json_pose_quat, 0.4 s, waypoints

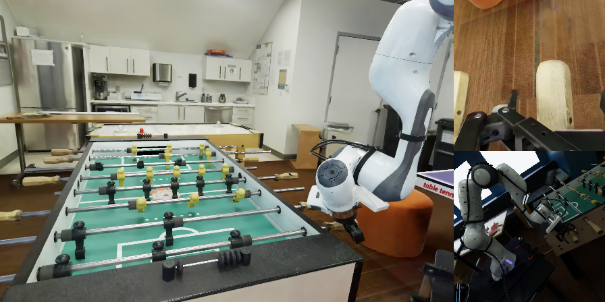R 424 -271 72, -2 -72 -69, -76 46 -46, 88. Camera 257 596 500, 60 -76 -25, -78 -63 6
{"arm": {"position": [0.424, -0.271, 0.072], "rotation": [0.173, 0.385, -0.836, 0.352], "gripper": 0.088}}

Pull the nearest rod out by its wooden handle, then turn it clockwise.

{"arm": {"position": [0.429, -0.277, 0.067], "rotation": [0.162, 0.379, -0.840, 0.352]}}
